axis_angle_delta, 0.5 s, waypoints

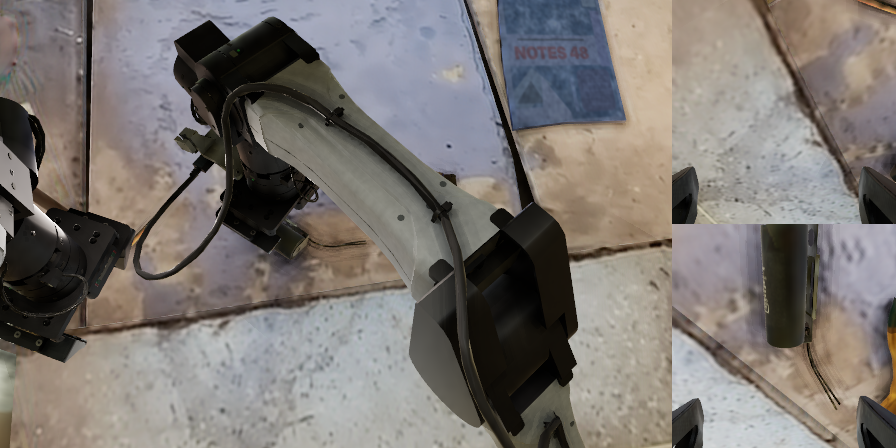R 373 63 121, -1 0 -100, 76 -65 -1, 78. L 279 250 168, -1 0 -100, 90 -43 -1, 79. Camera 99 34 707, 40 -4 -92, -11 -99 0

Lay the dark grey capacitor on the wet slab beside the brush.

done
